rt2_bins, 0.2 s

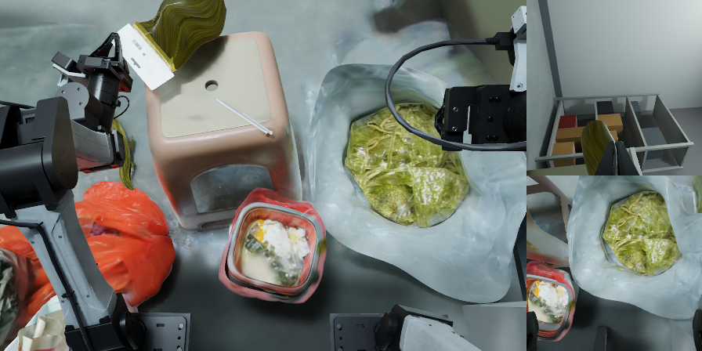R 272 -277 719, 45 -1 -89, 0 -100 1, 98. L 555 295 519, 99 -11 12, -12 5 99, 1. Camera 57 -13 1130, 33 1 -95, 0 -100 -1

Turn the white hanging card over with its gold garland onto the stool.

0 128 128 128 128 128 128 0 128 128 127 128 129 128 255
